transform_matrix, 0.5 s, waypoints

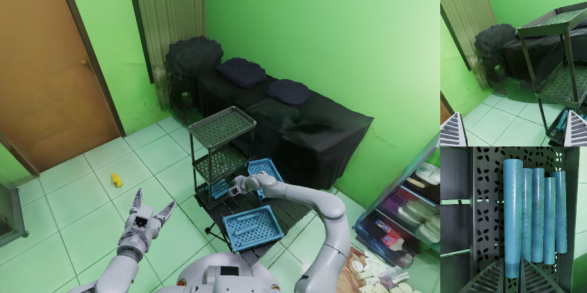R 641 8 43, 42 35 -84, 65 53 55, 16. L 290 291 486, 94 -1 -34, -11 -96 -27, 119. Camera -125 59 1187, 70 2 -72, 5 -100 2
right matrix: -0.636 0.648 0.419 0.641 0.772 0.532 0.349 0.008 0.003 0.546 -0.838 0.043; gripper: 0.016
left matrix: 0.321 -0.106 0.941 0.290 -0.292 -0.956 -0.008 0.291 0.901 -0.272 -0.338 0.486; gripper: 0.119

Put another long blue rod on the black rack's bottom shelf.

right matrix: -0.637 0.647 0.419 0.638 0.771 0.533 0.349 0.008 0.003 0.546 -0.838 0.052; gripper: 0.028
